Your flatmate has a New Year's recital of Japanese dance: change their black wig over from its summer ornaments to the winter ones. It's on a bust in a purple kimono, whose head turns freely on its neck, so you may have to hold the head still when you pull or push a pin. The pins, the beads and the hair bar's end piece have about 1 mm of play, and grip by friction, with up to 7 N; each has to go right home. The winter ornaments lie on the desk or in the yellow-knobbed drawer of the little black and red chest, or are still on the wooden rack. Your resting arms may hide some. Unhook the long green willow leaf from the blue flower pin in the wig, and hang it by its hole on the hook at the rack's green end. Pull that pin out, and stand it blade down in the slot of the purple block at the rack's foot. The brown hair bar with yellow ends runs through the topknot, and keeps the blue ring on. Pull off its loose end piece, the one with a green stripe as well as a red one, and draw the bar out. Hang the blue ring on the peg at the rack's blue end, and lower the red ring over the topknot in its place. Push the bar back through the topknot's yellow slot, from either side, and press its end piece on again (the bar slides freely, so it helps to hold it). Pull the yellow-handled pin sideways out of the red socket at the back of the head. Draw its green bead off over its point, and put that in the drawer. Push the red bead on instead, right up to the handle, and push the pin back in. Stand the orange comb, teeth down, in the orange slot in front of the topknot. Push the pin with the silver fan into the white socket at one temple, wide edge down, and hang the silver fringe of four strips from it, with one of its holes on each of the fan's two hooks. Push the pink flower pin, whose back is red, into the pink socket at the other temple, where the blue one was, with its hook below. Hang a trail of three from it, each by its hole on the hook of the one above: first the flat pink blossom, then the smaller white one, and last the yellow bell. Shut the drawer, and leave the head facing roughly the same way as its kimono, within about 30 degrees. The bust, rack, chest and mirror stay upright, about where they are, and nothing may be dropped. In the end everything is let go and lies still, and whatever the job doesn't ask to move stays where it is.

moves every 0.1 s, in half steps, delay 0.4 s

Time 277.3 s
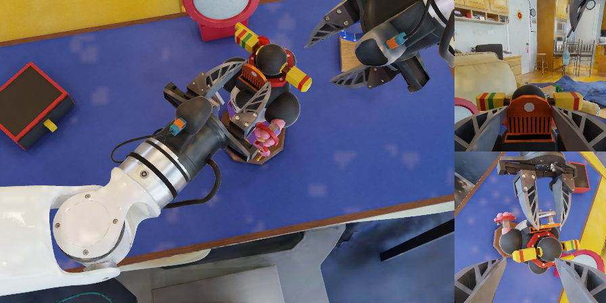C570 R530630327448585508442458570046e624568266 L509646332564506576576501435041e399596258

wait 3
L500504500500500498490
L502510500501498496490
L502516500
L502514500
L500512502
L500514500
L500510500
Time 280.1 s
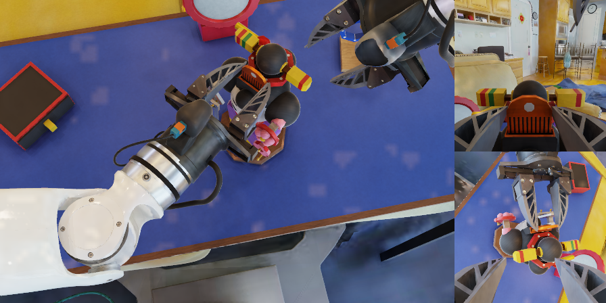C570 R530630327448585508442458570046e624568266 L509648332564505577577500436041e400598259

L500496502
L500496502
L500496502
L500496500
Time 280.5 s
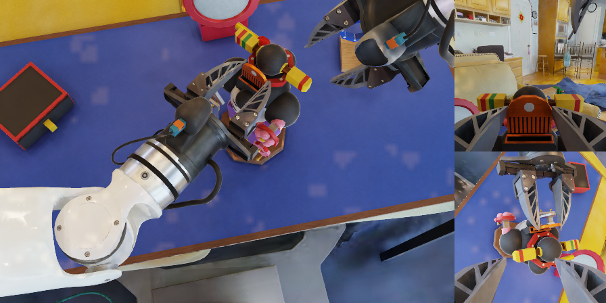C570 R530630327448585508442458570046e624568266 L509646332564505577577500436041e399596258

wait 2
L498504500
L498508500502500500490
L498514500
L500516498
L500516498
L500516498
L500510500
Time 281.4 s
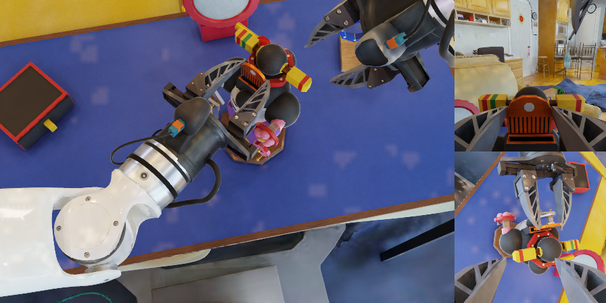C570 R530630327448585508442458570046e624568266 L509647332564504577577500436041e400597258

L500506500
L500504500
L500504500
hold
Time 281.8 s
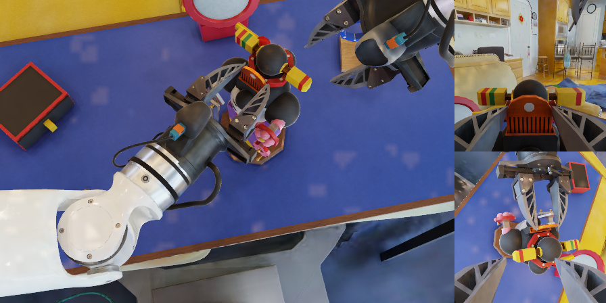C570 R530630327448585508442458570046e624568266 L509649332564504577577501436041e400598259

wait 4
L500508500
L500516500
L500512500500500500514
L500504500500502500513
L500500500500502500511
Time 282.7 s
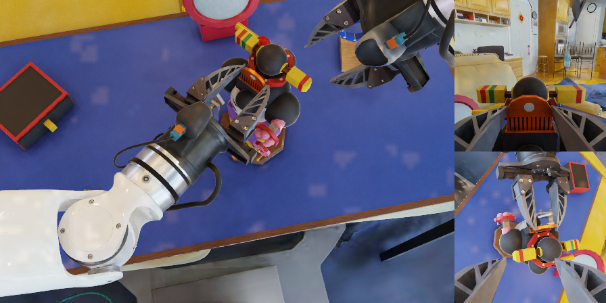C570 R530630327448585508442458570046e624568266 L509650332564504577577500436041e400598259

hold
hold
hold
hold
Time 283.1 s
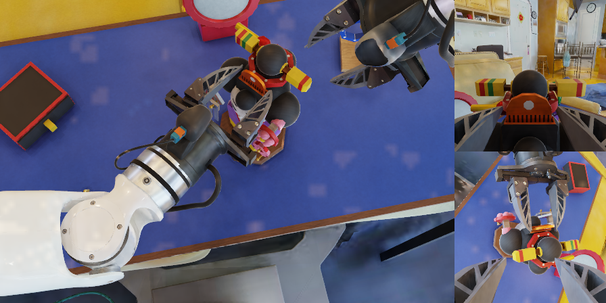C570 R530630327448585508442458570046e624568266 L509652332564504576577500436053e401599259

L492498489
L485498479
L471502465501502504500
L461502455503504507500
L454512458508512515500
L453518464512520524500
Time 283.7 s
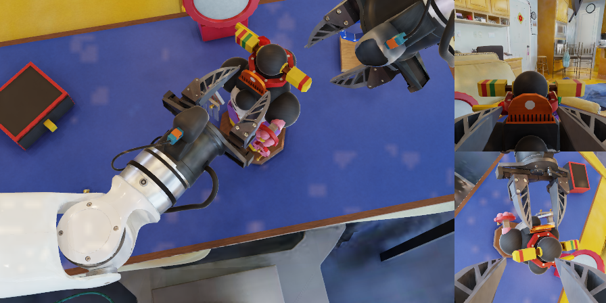C570 R530630327448585508442458570046e624568266 L508651331564504576577500436053e400598257

L448522473514520527495
L450524471514522527495
L452524474514522527495
L453522478514520527500
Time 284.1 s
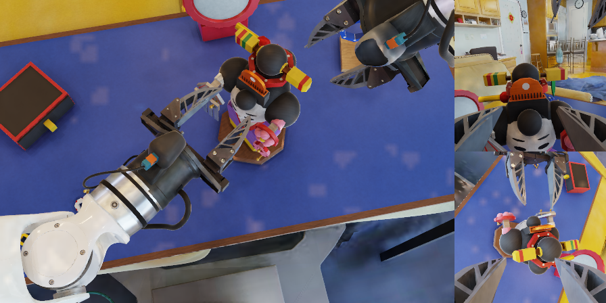C570 R530630327448585508442458570046e624568266 L501652322570506571571510430053e394595247

L457520481514520527500
L458520483514520527500
L460520487514522527500
L462520488514522527500
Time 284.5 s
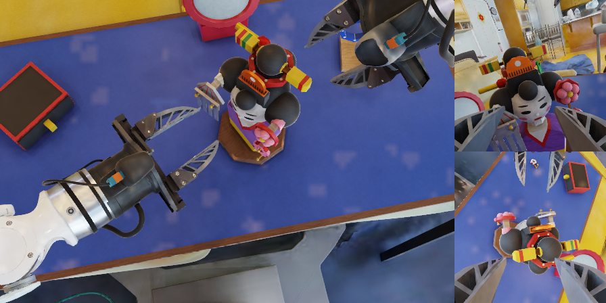C570 R530630327448585508442458570046e624568266 L491657316579514559554530421048e391590234

L463520492516520527500
L467518492516522527500
L469518493516522527495
L468518495516522527495
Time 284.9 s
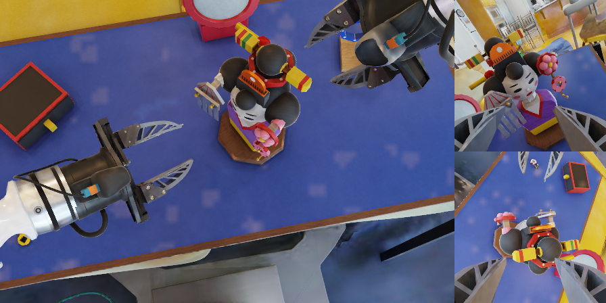C570 R530630327448585508442458570046e624568266 L483662311584525547532547418047e390588227

L468520495514522527500
L468518497514522527500
L470518495516522527500
L472518495516522527500
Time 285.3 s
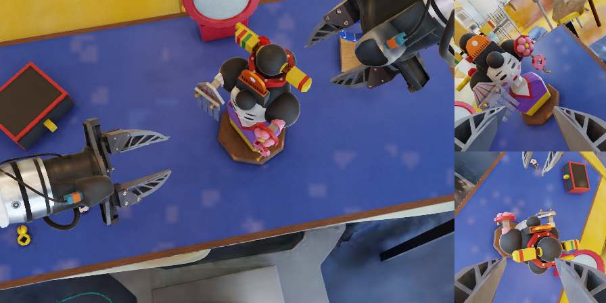C570 R530630327448585508442458570046e624568266 L477666308585538536508560420044e390588225

L472518495514522527500
L470518495514522527500
L472518495516524527500
L473518493516524525500
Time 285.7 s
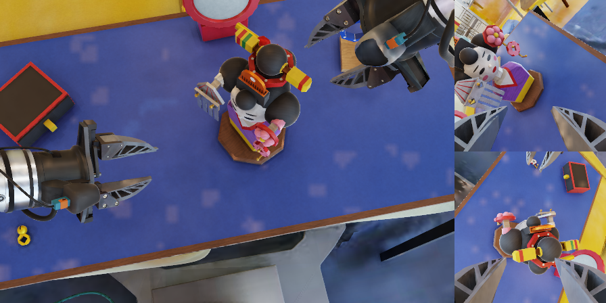C570 R530630327448585508442458570046e624568266 L471671306582551527482567428043e390587225

L475518494514522525500
L475518494514522527500
L475518494514524527500
L475518492514524525500
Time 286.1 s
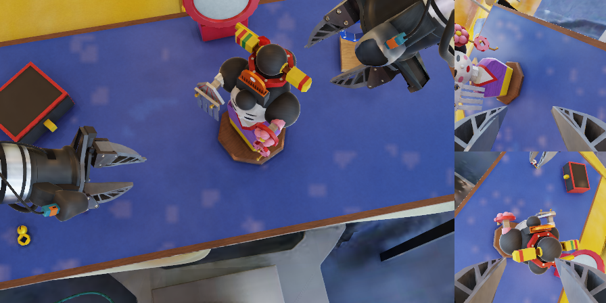C570 R530630327448585508442458570046e624568266 L464675305574564520457568441043e390586225

L475518492514524527495
L475516494514522527495
L475516494514522525500
L475518492514524525500
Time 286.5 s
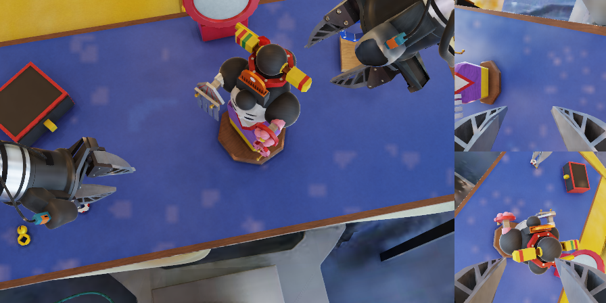C570 R530630327448585508442458570046e624568266 L458680303563576515435562457043e390586225

L475518492514524525500
L475518492514522527500
L475518492514522527500
L477516492514524525500
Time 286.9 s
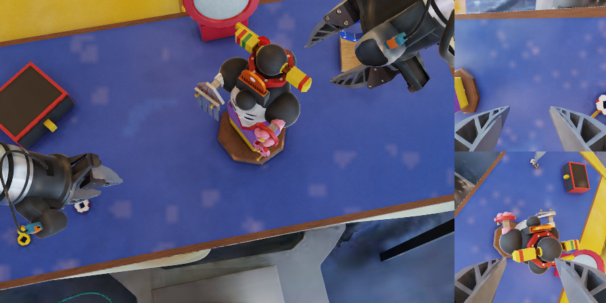C570 R530630327448585508442458570046e624568266 L452684301549586514418551475039e390586224

L475520490514524525500
L478522488514522525500
L491512490506512513500
L493510491504512511500
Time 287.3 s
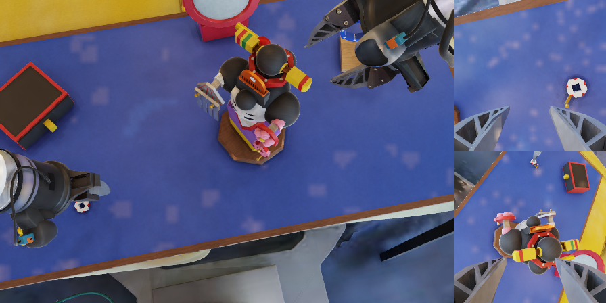C570 R530630327448585508442458570046e624568266 L445688300533593516406534495039e390586222

L483512493509516518500
L487514490508514515500
L495508493503506507500
L495506495503506507495
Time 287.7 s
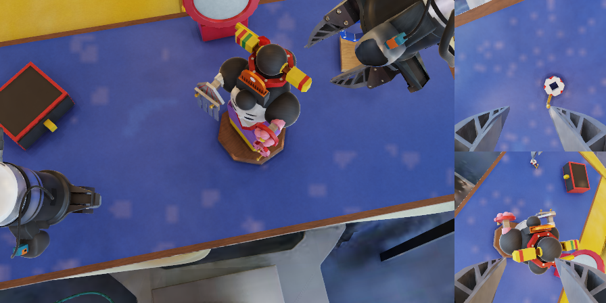C570 R530630327448585508442458570046e624568266 L441692299522595520403520510039e390587220

L490508496505508509495
L493510493505510509500
L493510493504510511500
L493510493504508511500
